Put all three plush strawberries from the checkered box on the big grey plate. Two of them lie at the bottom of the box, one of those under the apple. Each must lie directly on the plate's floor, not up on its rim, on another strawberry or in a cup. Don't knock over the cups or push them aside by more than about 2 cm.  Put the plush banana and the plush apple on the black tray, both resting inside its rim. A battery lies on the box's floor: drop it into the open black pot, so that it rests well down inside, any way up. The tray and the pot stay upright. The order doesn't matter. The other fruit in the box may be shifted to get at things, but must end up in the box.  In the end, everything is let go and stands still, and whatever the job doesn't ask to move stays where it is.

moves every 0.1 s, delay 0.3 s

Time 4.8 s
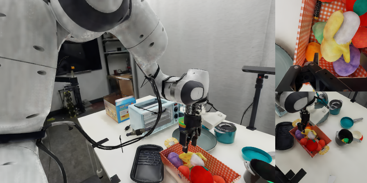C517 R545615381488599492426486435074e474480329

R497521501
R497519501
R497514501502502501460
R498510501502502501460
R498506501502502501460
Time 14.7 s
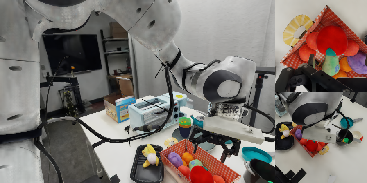C517 R551601355477597500408479534088e470474317

hold
hold
hold
hold
hold
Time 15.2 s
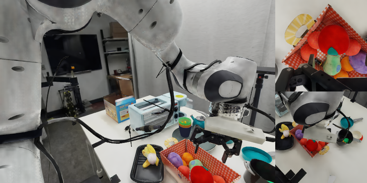C517 R552601355478597500408479534088e471474317

hold
R497511499
R495523499
R492538498501501499500
R488549498
R486551498501501499500
R486548499
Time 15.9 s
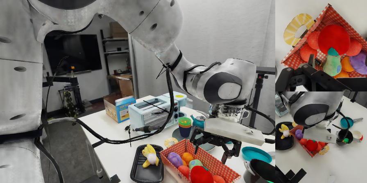C517 R551604355478597500409479535088e472475318

R488540501
R490533502
R491525502
R492520502
R493516501
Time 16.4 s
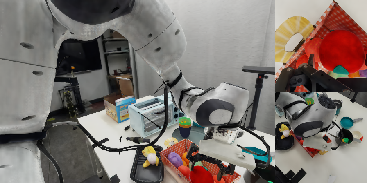C517 R548621354478598501409479537088e477479323

R493513501
R494508501501500499460
R495504501501500499460
R495501500501500499460
R494500500501500500460
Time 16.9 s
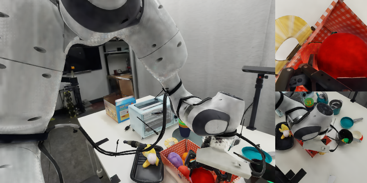C517 R547628354478598500409480537087e480482325

R493500500501500500460
R493499500501500500460
R494493500501500500460
R495486499
R495475500
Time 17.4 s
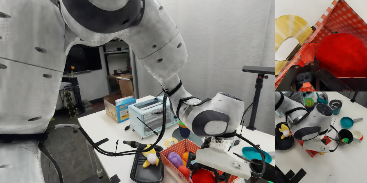C517 R547628354479598501409480537073e480482325

R495465499
R493451499
R491440499
R489435500
R486433502
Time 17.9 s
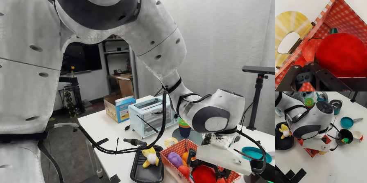C517 R548624356480598502409480536073e478480324

R487452499
R489471496
R491487493
R491497491497500501490
R491499491497500501490
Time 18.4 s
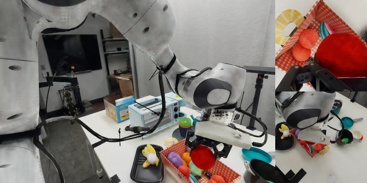C517 R547604358479598504409479536073e469473317

R493498494
R495496496
R497495499
R498496500
R499497500
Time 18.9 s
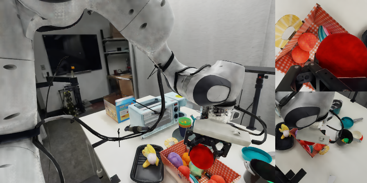C517 R545603357479598502409479536073e468472316

hold
hold
hold
hold
hold
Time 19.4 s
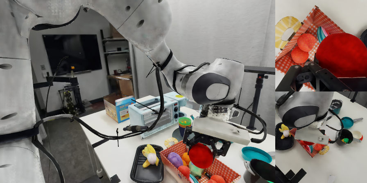C517 R544602356479598502409480536073e466472315

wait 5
R487503507499500499490
R472504514498501498490
R449506524496502494490
R432506532495503491490
R421506535494504489490
R416506534495504488490
R419514531495504487490
